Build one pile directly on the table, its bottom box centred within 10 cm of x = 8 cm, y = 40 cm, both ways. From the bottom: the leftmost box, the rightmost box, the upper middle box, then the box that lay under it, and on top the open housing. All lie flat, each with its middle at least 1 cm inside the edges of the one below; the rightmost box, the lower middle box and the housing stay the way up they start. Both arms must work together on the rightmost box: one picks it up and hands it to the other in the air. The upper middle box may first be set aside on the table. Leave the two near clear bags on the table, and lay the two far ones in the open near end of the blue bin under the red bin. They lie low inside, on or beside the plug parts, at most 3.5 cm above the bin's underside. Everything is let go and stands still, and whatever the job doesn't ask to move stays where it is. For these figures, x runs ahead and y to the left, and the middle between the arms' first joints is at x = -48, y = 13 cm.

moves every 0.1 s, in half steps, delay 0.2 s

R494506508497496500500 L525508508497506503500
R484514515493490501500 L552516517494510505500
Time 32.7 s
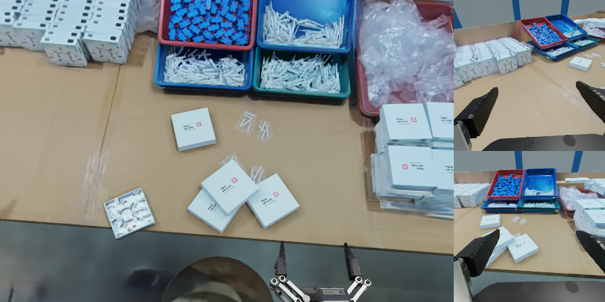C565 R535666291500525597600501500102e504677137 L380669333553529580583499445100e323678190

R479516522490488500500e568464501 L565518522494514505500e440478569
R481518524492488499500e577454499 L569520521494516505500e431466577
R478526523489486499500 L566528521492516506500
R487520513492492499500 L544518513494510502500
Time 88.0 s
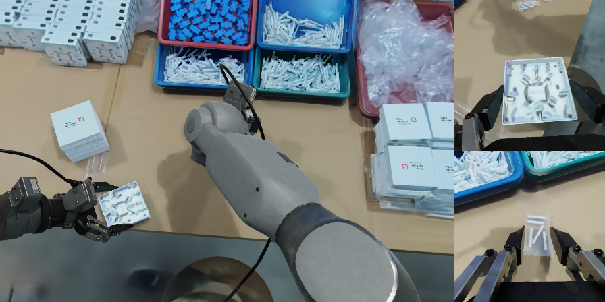C565 R510707371521583552593499464038e533605259 L448705316563572529543499410084e315619285

R469462541503492500490 L464458560
R466468546503490500490 L466458559
R465480549503488500490 L463458559
R467486551504490499490 L464458558
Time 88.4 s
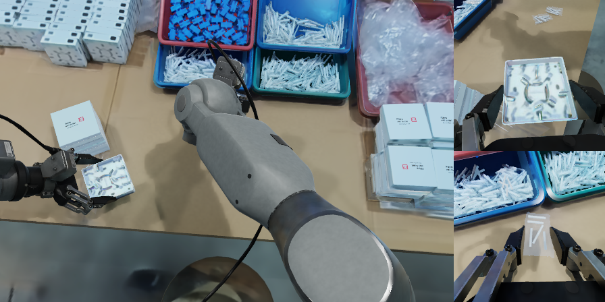C565 R503699378517583554596500471038e530602261 L441694327564571529541499409084e309615279

R466492546503490500490 L463468562
R461494547501490502490 L461480566
R468492547502490499490 L458488565501500502490
R470492545502490499490 L460494561
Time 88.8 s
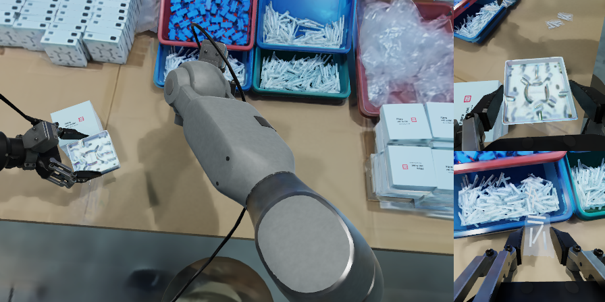C565 R493698387510582556598500481038e523604267 L433688339565571529541500409084e306613275

R473492540503492500490 L463500559
R479492535503494500490 L468504549
R484492528 L475502539
R492492522502498499490 L485500525
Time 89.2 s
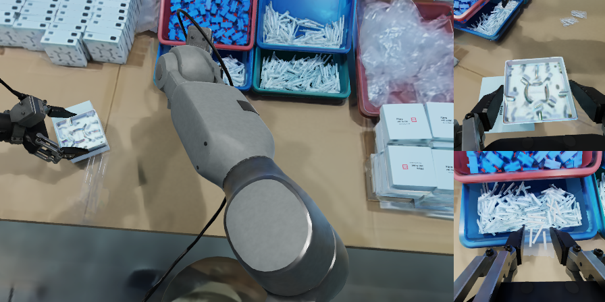C565 R487698394507582556599500488038e517605271 L426687349564571529541500409084e306612275

R494492518 L488500520
R495492517503498500490 L490500516
R493494514 L490500516
R497494513502498499490 L491500515
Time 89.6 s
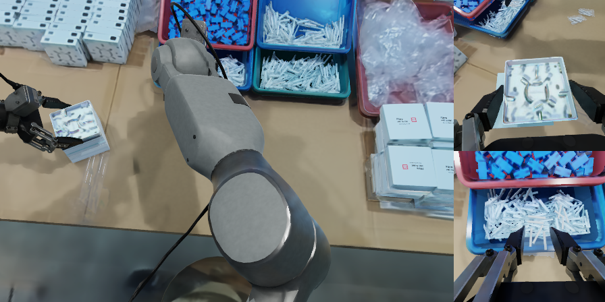C565 R484698397506582557600500490038e513607273 L423688354564571529541500409084e306612275

R495494512 L493500514
R496494514502498499490 L493500514e505486506
R496494511 L493500514e505484506
R500494510 L495500509
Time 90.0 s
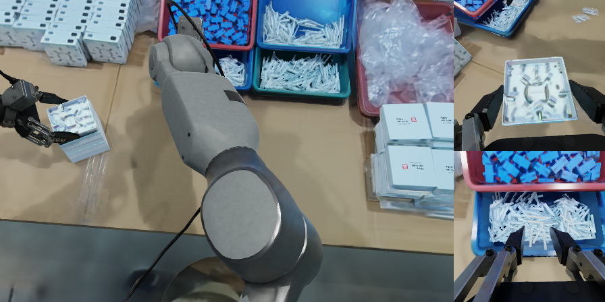C565 R482698399505582557600500492038e511607274 L421688357564571529541500409084e306612276

R502494506 L498500504
R504496505
R504494505
R504494505
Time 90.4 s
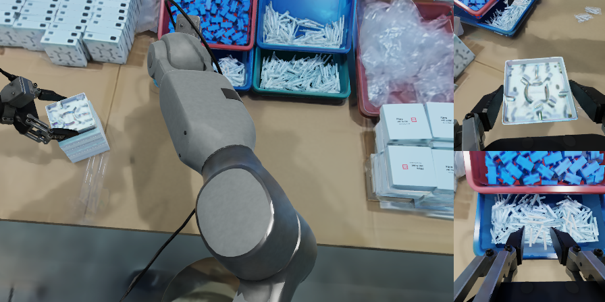C565 R482698400505582557600500493038e510608275 L420688358564571529541500409084e307610276

R503494503
R503494503
R503496503
R501496502
R501496502
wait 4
R500514510 L500506500
R501530520 L497512500500502500490
R502546519 L496516498
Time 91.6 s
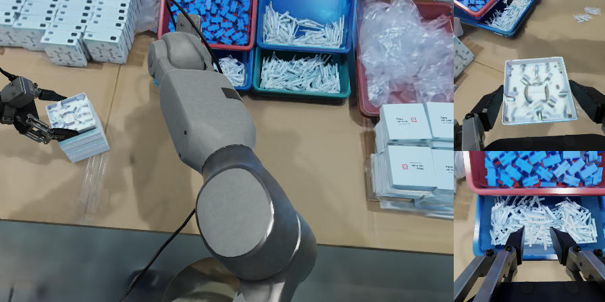C565 R482697402505581558600500493038e508609275 L420688359564571529541501409084e307610277

R503552516 L494518499
R505542512 L497516500
R504532505 L497518500
R503516500498500501515 L497512500500500500517
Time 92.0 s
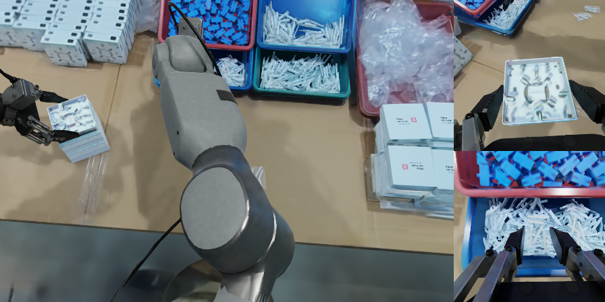C565 R482704405504581558600500493038e504614277 L420690358565571529540500408084e307610277

R500508500498500501515 L497508500500500500517
R499506498500500500513 L498504501500500500514
R497506497500498500506 L499504498500500500505
R496508495
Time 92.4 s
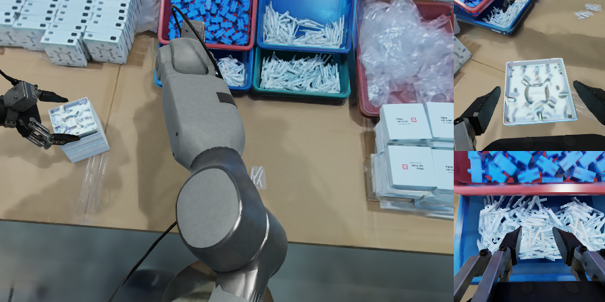C565 R483706406504581558600500492048e503616278 L420691359565570529540500408097e307611277

R503506497 L499504498
R502506499
R500476487 L499486498
R498448476 L499470498
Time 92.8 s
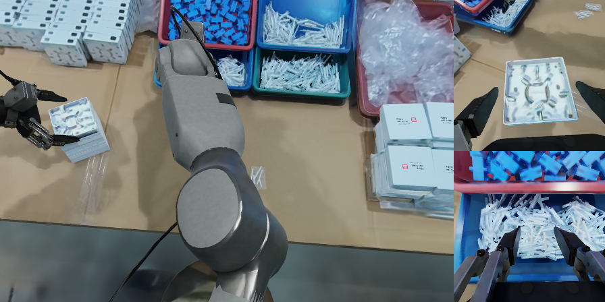C565 R482707406504582558600500493050e504615277 L420692358565570529540500408100e307611277

R503416456503500500500 L493446498
R508406437506498501500 L486434493
R510426433508496501540 L481442492
R506450441506496501540 L481458492
